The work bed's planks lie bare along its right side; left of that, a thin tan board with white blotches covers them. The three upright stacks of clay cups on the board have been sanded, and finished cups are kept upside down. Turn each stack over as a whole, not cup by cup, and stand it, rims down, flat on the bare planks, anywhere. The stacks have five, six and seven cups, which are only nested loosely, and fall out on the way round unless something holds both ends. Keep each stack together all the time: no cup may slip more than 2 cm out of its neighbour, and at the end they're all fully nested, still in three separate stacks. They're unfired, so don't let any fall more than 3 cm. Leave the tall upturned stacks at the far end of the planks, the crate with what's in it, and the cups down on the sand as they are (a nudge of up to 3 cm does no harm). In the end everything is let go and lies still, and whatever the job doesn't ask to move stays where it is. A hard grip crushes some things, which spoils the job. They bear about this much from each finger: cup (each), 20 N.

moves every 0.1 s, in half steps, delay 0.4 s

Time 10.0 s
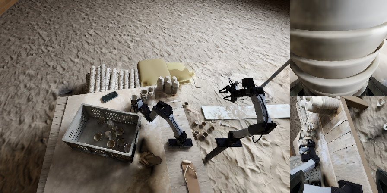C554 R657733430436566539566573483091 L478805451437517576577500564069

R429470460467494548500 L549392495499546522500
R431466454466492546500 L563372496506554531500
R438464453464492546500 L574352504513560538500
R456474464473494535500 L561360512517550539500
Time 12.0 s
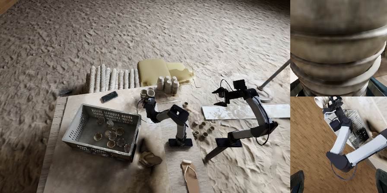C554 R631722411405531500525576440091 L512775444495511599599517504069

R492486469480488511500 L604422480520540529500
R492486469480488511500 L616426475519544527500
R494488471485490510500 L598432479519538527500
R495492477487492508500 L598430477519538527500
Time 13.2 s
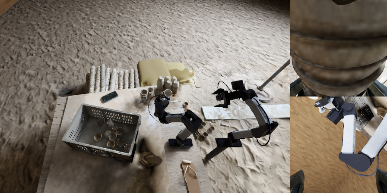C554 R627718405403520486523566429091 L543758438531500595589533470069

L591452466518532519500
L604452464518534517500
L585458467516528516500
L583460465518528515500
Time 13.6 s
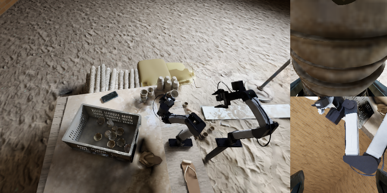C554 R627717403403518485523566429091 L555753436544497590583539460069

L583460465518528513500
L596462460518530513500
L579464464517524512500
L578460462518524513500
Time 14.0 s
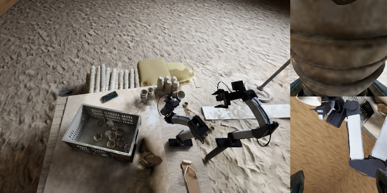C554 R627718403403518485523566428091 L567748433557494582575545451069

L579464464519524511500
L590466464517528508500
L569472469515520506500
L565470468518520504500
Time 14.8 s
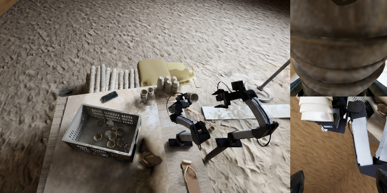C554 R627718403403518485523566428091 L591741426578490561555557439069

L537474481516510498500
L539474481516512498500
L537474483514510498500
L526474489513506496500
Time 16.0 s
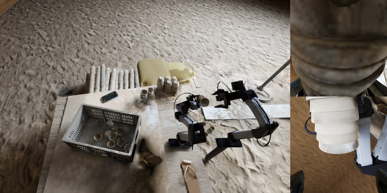C554 R627718403403518485523566428091 L611738418593488534533566432069

L497470504507494493500
L497470504507492493500
L497470504507492493500
L497472504507494495500
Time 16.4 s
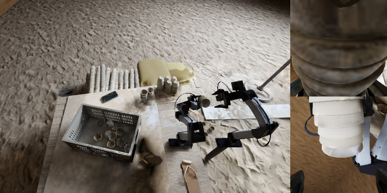C554 R627718403403518485523566428091 L613738418594488531531567432069

L497478504505494495500
L499488504
hold
hold
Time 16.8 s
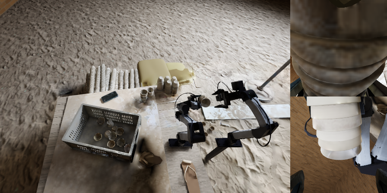C554 R627718403403518485523566428091 L613736418594486531532568434069

hold
L500504500
L500504498
hold
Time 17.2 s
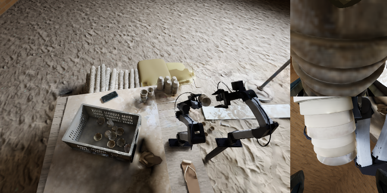C554 R627718403403518485523566428091 L613734418593483533535568436069

hold
hold
hold
hold
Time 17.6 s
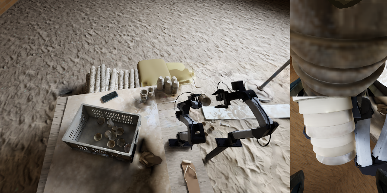C554 R627718403403518485523566429091 L613734418593483534536567435069

hold
hold
hold
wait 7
R492500499500496500495
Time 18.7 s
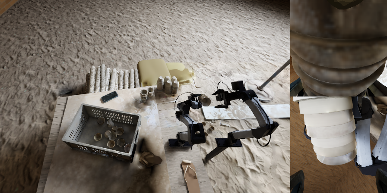C554 R627718403403518485523566429091 L613734418593483534536568435069

R482502496500490500495
R464504495500482500500
R452502496500476500500
R446498495502474502500
R448494493503474504500
R463492493503480504500
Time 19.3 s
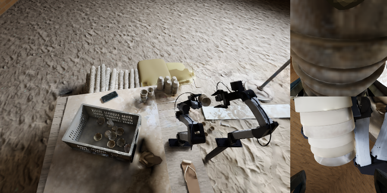C554 R625718402403518481526565429087 L613734418593483534536568435069

R472488496503486504500
R488486496503492504495
R494484497501494504495
R498484498501496504494
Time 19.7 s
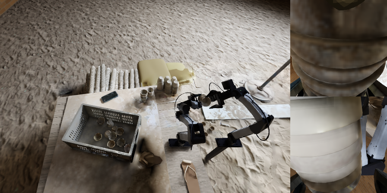C554 R616721401407519468537564433086 L613734418593483534536568436069

R500486500499498504494
R500488498499498504494
R500488498499498504494
R500488498499498504494
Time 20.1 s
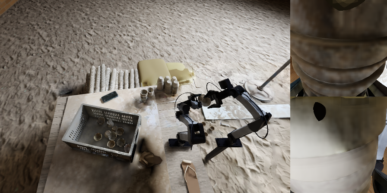C554 R613721401409519464539565435081 L613734418593483533535568436069

R500490498499498504494
R500494500498498502494
hold
hold
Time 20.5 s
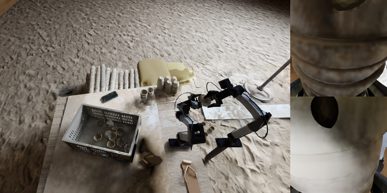C554 R613720401409519464539566436073 L613734418593484533535568435069

hold
R500500500506500503507 L497496504506500503500
R502500500511500506500 L497494506511500506500
R502502500525496509500 L494486511525498509500
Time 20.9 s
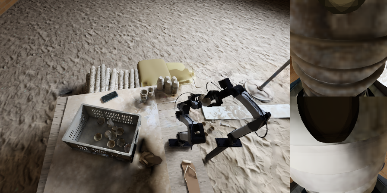C554 R613719401409518463539565435069 L613734418593484533535568435069

R504504501539496513500 L494478517538496515500
R504508501548494519500 L491468523550494519500
R504510501554494519500 L491464523556492522500
R504514503558492520500 L491466523557492524500
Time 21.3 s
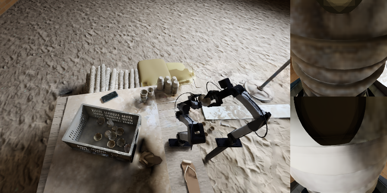C554 R613719401409518463539567437069 L613734418593483533535569437069

R503516504560494520500 L491464523558492522500
R503520508560494520500 L491468523558492522500
R503524510560494520500 L493470523556492522500
R502524512562494520500 L491468521558492522500
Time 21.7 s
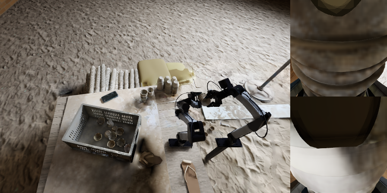C554 R613719401409517463535581453069 L611730421593484533531583454069

R500522514562494520500 L491466519558492522500
R500524518562496518500 L493468519558494522500
R497526520562496518500 L494468517558494522500
R497526522564496519500 L496470516558494522500
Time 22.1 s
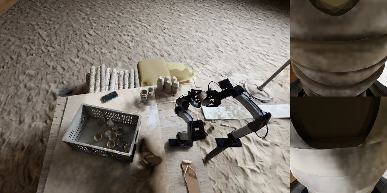C554 R613720401409517463527594477069 L610726423593485533523595479069

R497524524564496519500 L496468514560494522500
R496522528564496519500 L496468512560494522500
R496522530564496519500 L498470512560494522500
R493522533564496519500 L496474512558494522500
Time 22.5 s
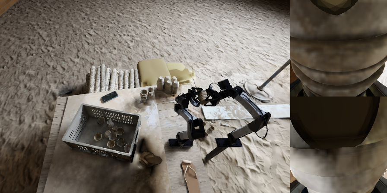C554 R613722403408517464517598503069 L608722425593485532514599506069

R491522537564496519500 L496478512556494522500
R490520541564496519500 L496480512554494521500
R490518541566496519500 L496482512554494521500
R490516541566498521500 L499482510554494521500
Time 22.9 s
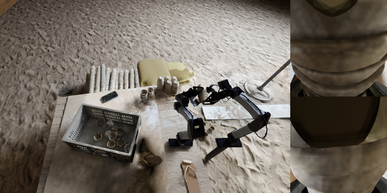C554 R613724405408518465507595530069 L608717426594485532503594535069

R490514543566498521500 L501484510554496521500
R490510543566498521500 L501484508554496521500
R490506545566496519500 L501484508554496521500
R490504543568496519500 L501486504554496519500
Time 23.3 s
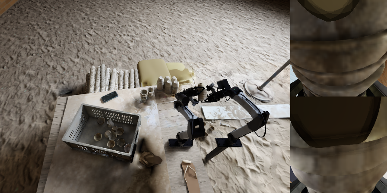C554 R612726408407518467497584554069 L607713426594485531493580560069

R490502543568496519500 L501488504554496519500
R490494541566496519500 L502484502554496519500
R491490539564496519500 L504484503550494519500
R493488533552498515500 L503488504538496515500
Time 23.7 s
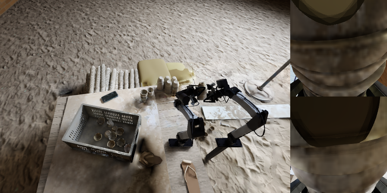C554 R611728412407518469488566575069 L607709426594485530484560579069

R494484529548498515500 L503490504535496513500
R494478527547498514500 L504490503531498510500
R492474527548498515500 L504490501531498510500
R493474521541498514500 L504492503521498509500
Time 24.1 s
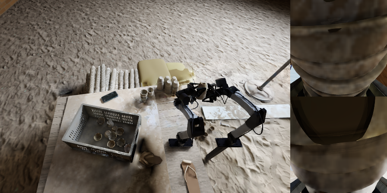C554 R610729416406519471482544588069 L608707425594485529478535591069

R495474520537498513500 L503494504517500506500
R496472518533500512500 L503494504513500506500
R496472514527500510500 L503496506510500503500
R496474512521500509500 L503498508
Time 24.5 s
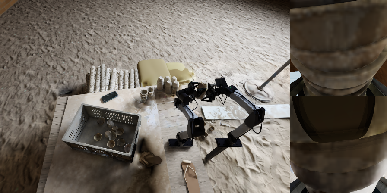C554 R610730419406519473479529593069 L608706424595485529474518595069

R499476510519500507500 L503500508
R499476508517500506500 L503500508
R499474506515500506500 L503500508
R499474504513500506500 L503500510494502499500
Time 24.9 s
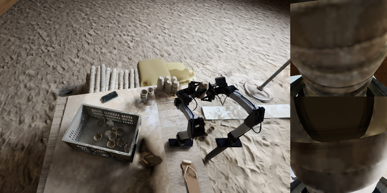C554 R610730421405519474478520595069 L608705423595485528473509596069

R499476504511500506500 L503502510494502499500
R500482502507500505500 L501506508492502501500
R498488500505500505500 L501510508492502501500
R500490500 L499508506494502501500
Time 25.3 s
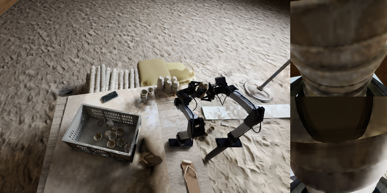C554 R610729421405520474477517596069 L608705423595485528472506596069

R500494498 L499508504
R501496496 L497506504
R501498494 L500504500
R503498494
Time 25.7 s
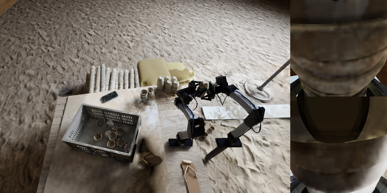C554 R610727422405519475477512597069 L609704424595484528473508596069

R503498494 L500504498
R503498494 L500504498
R503498494 L500504498
R503500494 L500504498
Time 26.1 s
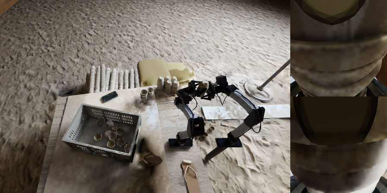C554 R609727423405518476478511597069 L608705425595484528473509596069

R501500494
R501498494
R501498496
R500496498
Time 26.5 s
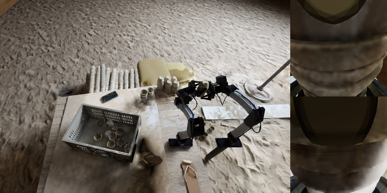C554 R609727423405518476478512597069 L609705425595485528473509596069

hold
L498500500500500500530
L500500500500500500530
L500500502500498500516
hold
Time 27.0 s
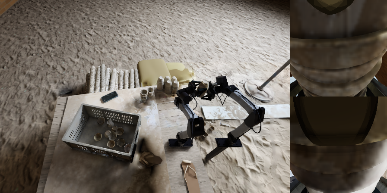C554 R610727422405518476478512597069 L609705424595485527474509596069

hold
hold
L489494494500494498500
L476494495500488498500
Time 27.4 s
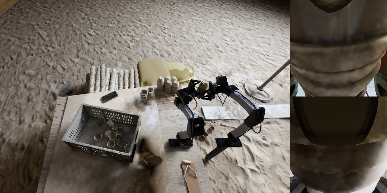C554 R610727422405518476478512597069 L609705424595486527474509596098

R500506500 L450494499493476493500
R502512500500502500500 L429494505483468488500
R504528503502504500500 L418496513472466480500
R503544504502508500500 L418496521466468471500
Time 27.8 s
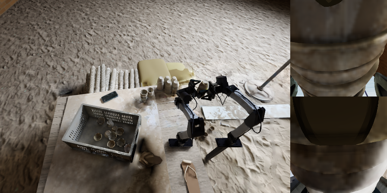C554 R610727422405518476478512597069 L608705424595486528473509596098

R500562514502512500500 L421500530460472464500
R497574526504516501500 L423502532459474460500
R486578543508522501500 L431502531461478458500
R478578556512526500500 L437504530465480459500
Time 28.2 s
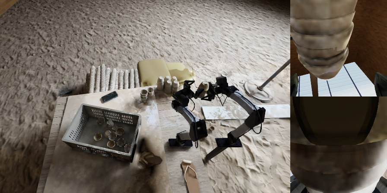C554 R610729421405518476478513597069 L597704424588486545457514589098

R476568561514528500500 L446504527469484461500
R467562568516526500500 L446504525471484464500
R460568575514526500500 L446506525473484464500
R455580583510528499500 L444508527473484462500
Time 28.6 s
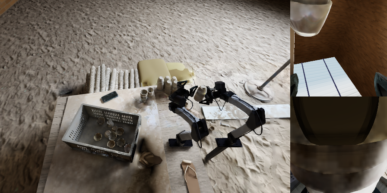C554 R610742422404518479482516597069 L586704428579483559449535579098

R454584587508530497500 L444510529473486462500
R452578588510532497500 L442514528473486460500
R452568588512532500500 L441516530473486460500
R452562586514532500500 L439518530473486460500
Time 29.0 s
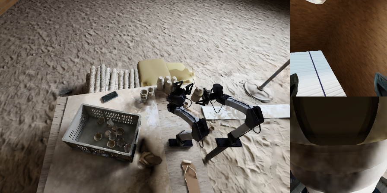C554 R606751427402517487489512599069 L579704431572480567449551569098

R450560588514532502500 L439520530473486460500
R450558590514532502500 L437522530473486460500
R447550594516534502500 L437524530475486458500
R446542598520534503500 L437524530475486458500
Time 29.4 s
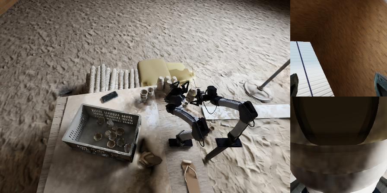C554 R600763435402520495497512599069 L572705433564478574454565560098

R448534598522534505500 L438524528477486459500
R449536594522534505500 L438526526477488459500
R451540592520534505500 L438526526477488459500
R453544591520534505500 L438528524477488459500
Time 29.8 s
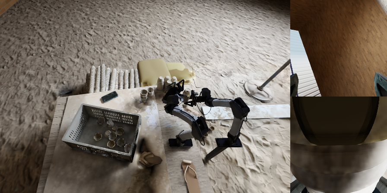C554 R593776443403523503506514599069 L565707437556477580461578549098

R456548587518532500500 L440528522479486461500
R459552583518532498500 L440528522479486461500
R461552580517530496500 L440528522481486461500
R466558574517526496500 L434534523478486457500
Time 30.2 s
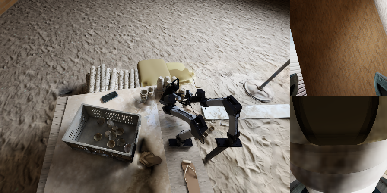C554 R585786451404524511514511598069 L557711440547478585473589538098

R473564567517522496500 L428540525478484453500
R482550556516518498500 L441530518483488461500
R490542547516516498500 L439532518483486459500
R490530543518514498500 L435536517482486455500
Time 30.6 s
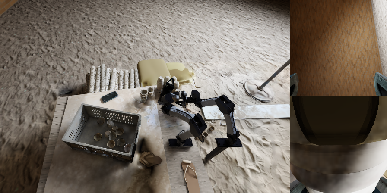C554 R579797458406528518521510597069 L550715443539479590487595528098

R488524541520514499500 L427546518478484451500
R491526539518514498500 L423554520477482446500
R493526533516514498500 L425556518479482447500
R494522531516514500500 L425554516479482447500
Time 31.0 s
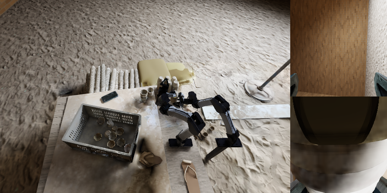C554 R576808462407532519524511596069 L542721445529482594504598517098

R494512531518514500500 L427558514481480447500
R494506531518514502500 L428560512481480447500
R496504530516512502500 L430564511481480449500
R496504530516512502500 L430568511481480449500
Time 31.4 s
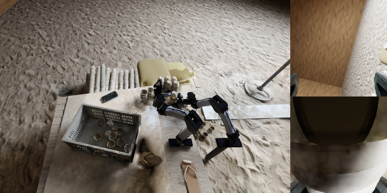C554 R576812463408533520524510596069 L531730448517489598527596506098

R496504528516512502500 L434572509483480449500
R496504528516512502500 L438574508485480449500
R499504524514512502500 L455550504491486464500
R501504520508510501500 L457552502491486464500
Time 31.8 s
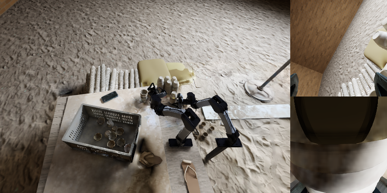C554 R575812463408533520525509596069 L522741449505498600550587499098

R502504514504508499500 L457556502489484464500
R503502508 L463550503492486469500
R503502504 L462560501490486466500
L462562501490484466500
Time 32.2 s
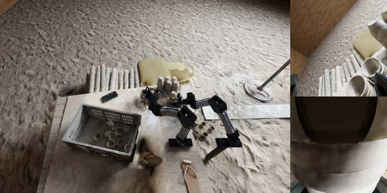C554 R575812465408531524527505596069 L514753450496507600568573497098

L464558499492486471500
L468566500492486469500
L468572500492486469500
L470574500492486471500
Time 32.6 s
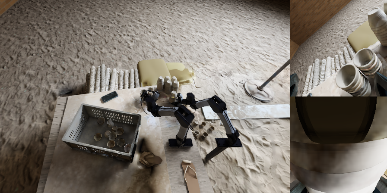C554 R575813467409531528530502595069 L510762450491516598580560498098

L476576499494486473500
L482566498495488479500
L486556498498490484500
L490548499500492488500
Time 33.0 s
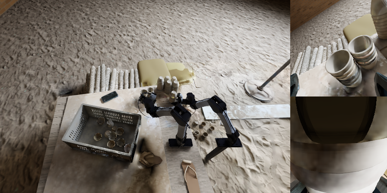C554 R575813467409531528530502595069 L506774450487524596588547500098

L490538501501494490500
L492528501503496494500
L494522501
L498520502
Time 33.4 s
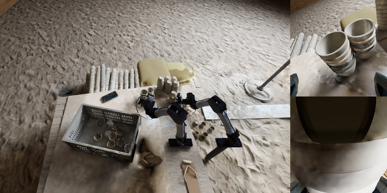C554 R575813467409531528530502595069 L504784449485532594593536503098

L498520502504498499500
L500520502
L499520504
L501516504
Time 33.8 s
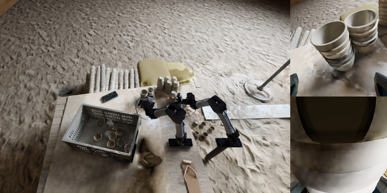C554 R575813467409531528530502595069 L503789449484534593594532504098

L499510504
L499504504506500501500
L499500504506502501500
L501502504506502501500
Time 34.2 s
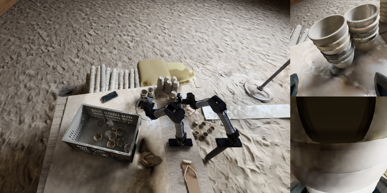C554 R575813467409531528530502595069 L503792449483535592595531506098

L501502504506502501500
L501502504
hold
L504496503
